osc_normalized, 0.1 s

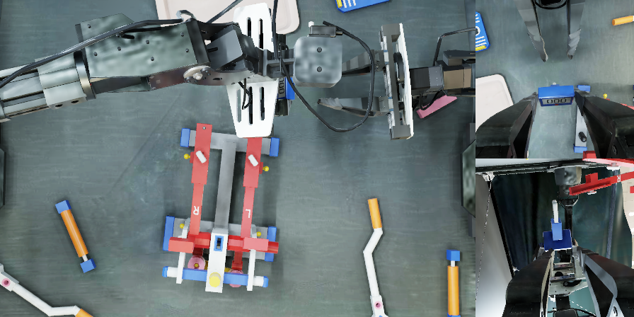R 121 -123 167, -9 98 -16, -100 -8 6, 23. L 124 -65 184, 0 -52 -85, -100 -1 1, 39. Camera 3 6 871, 3 -2 -100, 0 -100 2

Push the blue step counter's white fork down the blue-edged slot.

[-0.063, -0.007, -0.016, -0.028, -0.074, 0.064, 0.18, -0.041, -0.004, 0.027, 0.026, -0.008, -0.058, 0.10]
